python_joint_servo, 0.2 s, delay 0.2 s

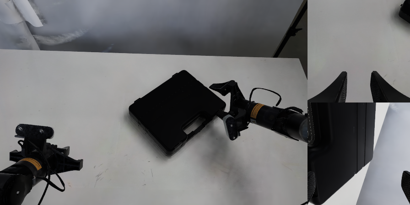R joints 1 109 -51 -67 -37 -53, 437 -164 117, 64 59 -49, 37 33 87, 99. L joints -6 57 -25 -3 26 3, 249 271 162, 65 -8 -76, -13 -99 0, 24. Camera 7 30 747, 56 1 -83, 1 -100 0
right.servo_j([0.018, 1.896, -0.890, -1.174, -0.649, -0.921])
right.gripper.move(0.099)
left.servo_j([-0.096, 0.991, -0.445, -0.051, 0.448, 0.045])
left.gripper.move(0.024)

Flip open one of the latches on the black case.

right.servo_j([-0.002, 1.982, -0.939, -1.133, -0.676, -0.974])
